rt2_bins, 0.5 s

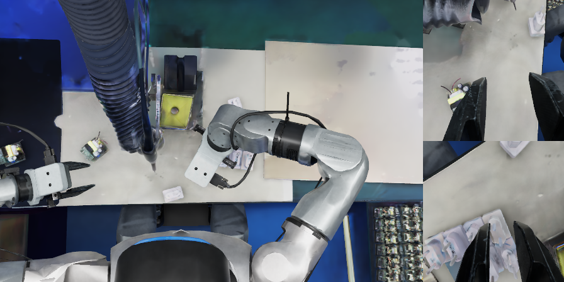R 184 -55 73, -29 17 -94, 52 85 -1, 19. L 151 185 104, 17 -78 -60, -97 -22 2, 34. Camera 142 -4 857, 10 -8 -99, -1 -100 8

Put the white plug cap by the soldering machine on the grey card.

0 96 158 125 129 127 61 195 138 153 136 133 130 131 150
